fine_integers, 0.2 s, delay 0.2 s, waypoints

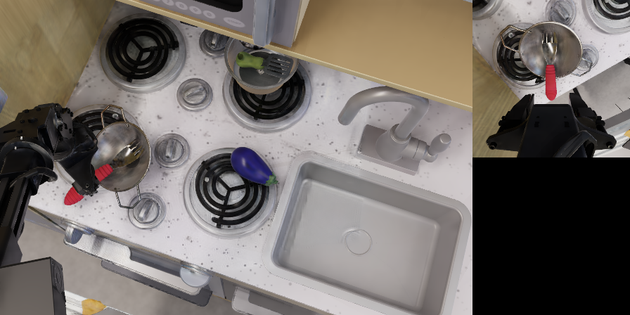R 226 123 173, 1 1 -100, -57 -82 -1, 47. Camera 82 -136 888, 29 10 -95, 31 -95 0
22552,12309,17294,-29881,9393,-166,4698

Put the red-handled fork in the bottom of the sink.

21417,13198,14294,-29972,9263,102,4564
